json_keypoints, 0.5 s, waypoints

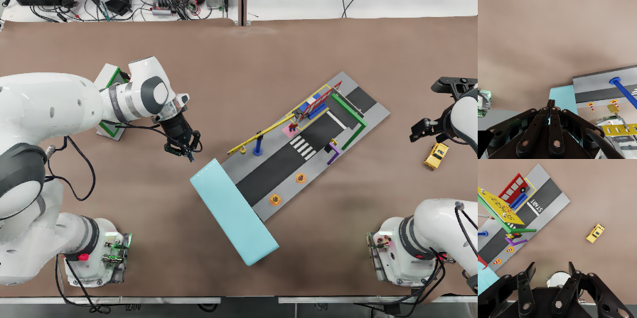R 252 -516 286, -2 6 -100, -1 -100 -6, 72. L 255 191 136, -50 -26 -82, 43 -90 2, 0. Camera -80 21 1045, 34 1 -94, 0 -100 -1
{"right": {"points": [253.9, -523.6, 406.0, 252.3, -470.2, 289.1, 251.8, -562.3, 283.4]}, "left": {"points": [314.9, 222.6, 234.4, 258.8, 182.1, 135.8, 250.3, 200.2, 135.3]}}

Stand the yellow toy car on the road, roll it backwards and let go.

{"right": {"points": [272.2, -579.5, 355.6, 271.8, -527.3, 238.2, 250.9, -616.8, 234.5]}, "left": {"points": [314.9, 222.6, 234.4, 258.9, 182.0, 135.8, 250.2, 200.3, 135.3]}}
